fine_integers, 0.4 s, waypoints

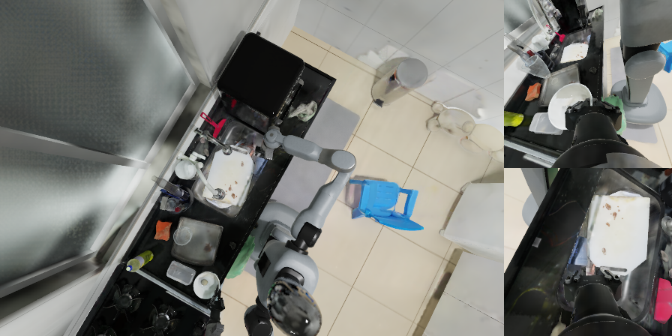R 369 -460 115, 13 26 -96, 92 34 22, 26. L 196 293 216, 32 -59 -74, -94 -12 -31, 8. Camera 310 -274 1572, 4 -7 -100, -87 -50 0
36914,-46004,11498,-17289,-25358,-4619,2639,19577,29350,21595,19652,-19305,10130,768

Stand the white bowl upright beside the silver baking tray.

37201,-46971,10723,-17415,-25510,-4453,2618,19335,30267,19600,19737,-19154,10127,0
